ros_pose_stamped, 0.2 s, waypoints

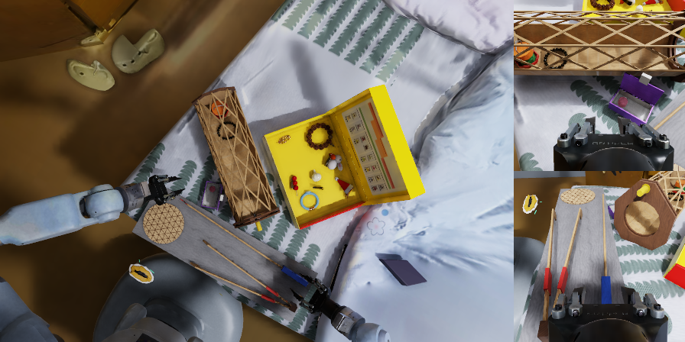R 379 -297 106, 5 75 -66, 100 -6 0, 54. L 474 187 123, 44 -38 -82, -66 -75 0, 34. Camera 570 -40 1460, 5 3 -100, 49 -87 0
right_pose: {position: {x: 0.3793, y: -0.2968, z: 0.1058}, orientation: {x: -0.664, y: -0.622, z: -0.302, w: 0.285}}
right_gripper: {position: 0.0541}
left_pose: {position: {x: 0.4739, y: 0.1873, z: 0.1231}, orientation: {x: 0.892, y: -0.333, z: 0.284, w: 0.107}}
left_gripper: {position: 0.0339}

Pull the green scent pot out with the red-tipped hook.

right_pose: {position: {x: 0.3856, y: -0.3003, z: 0.1056}, orientation: {x: -0.662, y: -0.620, z: -0.306, w: 0.289}}
right_gripper: {position: 0.0547}
left_pose: {position: {x: 0.4739, y: 0.1875, z: 0.1231}, orientation: {x: 0.892, y: -0.334, z: 0.284, w: 0.108}}
left_gripper: {position: 0.0354}
